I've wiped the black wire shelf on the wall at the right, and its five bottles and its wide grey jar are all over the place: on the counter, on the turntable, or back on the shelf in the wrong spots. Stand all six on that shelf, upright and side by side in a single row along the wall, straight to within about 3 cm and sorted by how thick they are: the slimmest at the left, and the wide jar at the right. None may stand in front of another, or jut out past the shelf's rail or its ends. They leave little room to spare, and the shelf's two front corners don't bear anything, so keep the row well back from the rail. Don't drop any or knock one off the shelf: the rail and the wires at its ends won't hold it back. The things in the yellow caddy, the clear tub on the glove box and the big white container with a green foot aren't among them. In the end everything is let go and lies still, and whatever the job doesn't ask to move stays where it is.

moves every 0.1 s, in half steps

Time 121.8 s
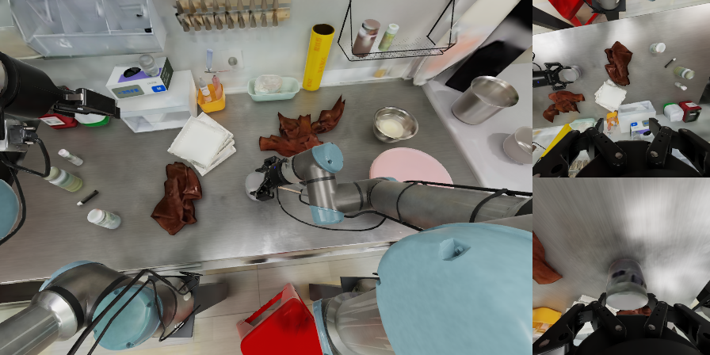C565 R489675324437577512482500402082 L415589325502588547400500504088

R500502502500500500460
R500502502500500500460
R500502502500500500460
R500502500500500500460
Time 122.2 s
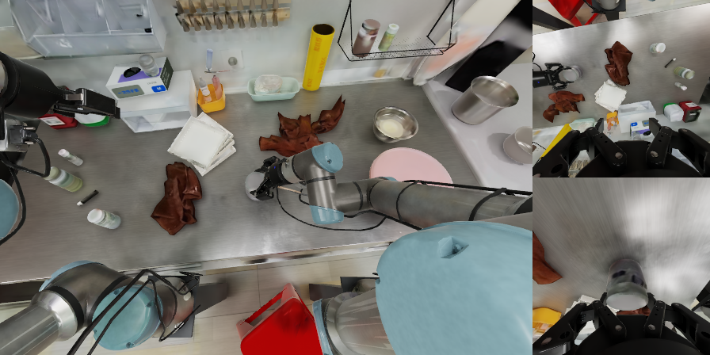C565 R489675324437576512482500402078 L415589325502588547400500504088

R500502500500500500460
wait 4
R502490500
R502478500
R502466500
R502454500
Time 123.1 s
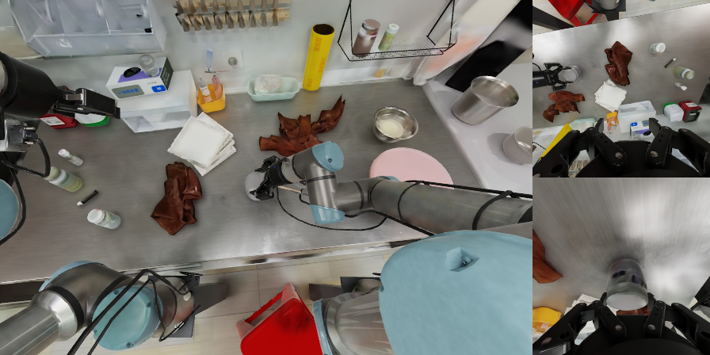C565 R489674323437577511482500402078 L415589325502588547400500504088

R504450499
R504448499
R504448499
R504448499
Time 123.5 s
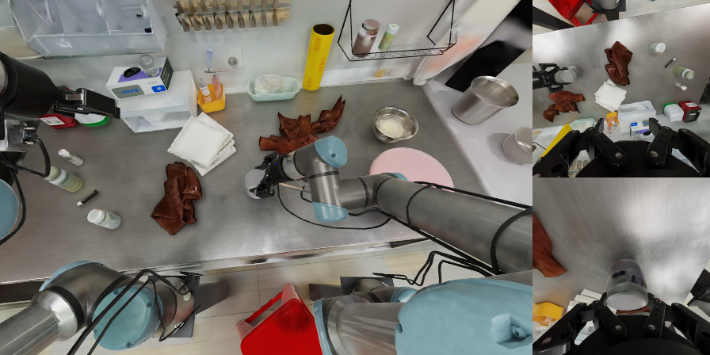C565 R489668323437577511482500402078 L415589325502588547400500504088

R504458499
R506458497
R507458495
R509454492
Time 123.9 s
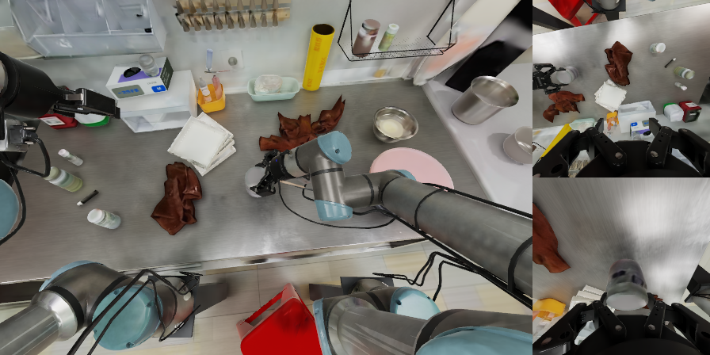C565 R490663323437577511482500402078 L415589325502588547400500504088

R510452490
R512452490
R510456490
R512458488
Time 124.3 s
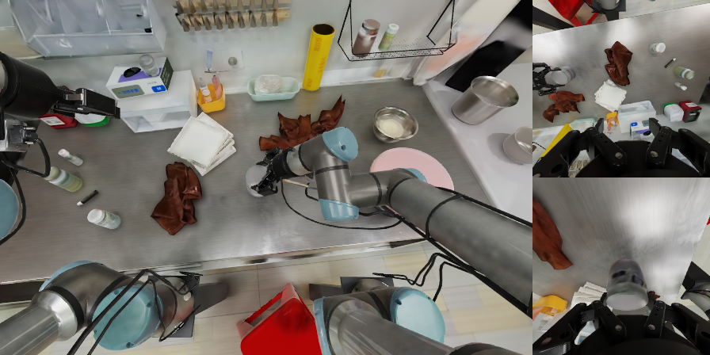C565 R491658321437577511482500402078 L415589325502588547400500504088

R516458485
R517458483
R519458482
R521458480
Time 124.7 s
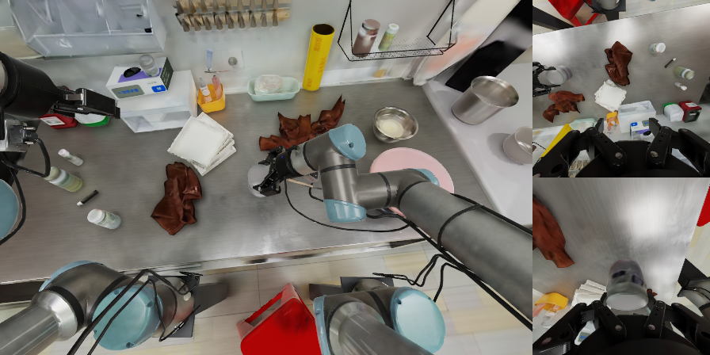C565 R493653319437577511482500402078 L415589325502588547400500504088

R517464483
R519468481
R521470478
R524470476
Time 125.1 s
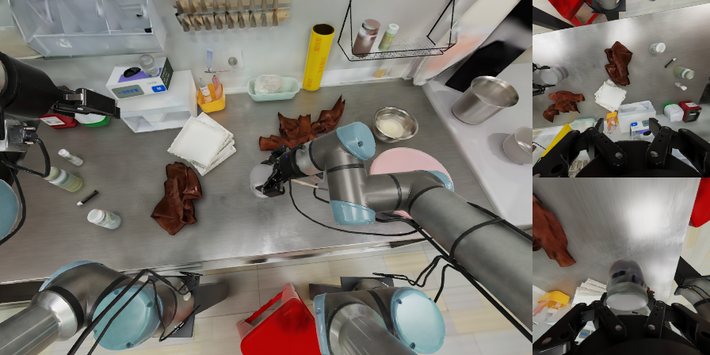C565 R495649317437577512482500402078 L415589325502588547400500504088

R526470473
R528470471
R526474473
R519480481
